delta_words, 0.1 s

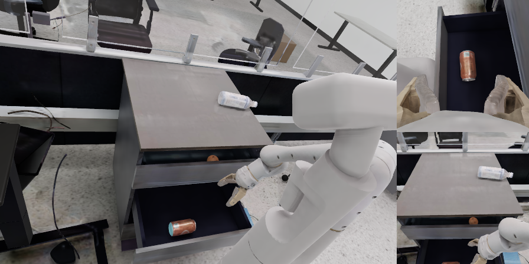R 381 876 662, -55 80 -22, -27 8 96, 92. Camera 700, 19 64 75, 96 -29 0

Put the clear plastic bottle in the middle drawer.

R right 2 up 16 away 3 tipaway 1 open 1
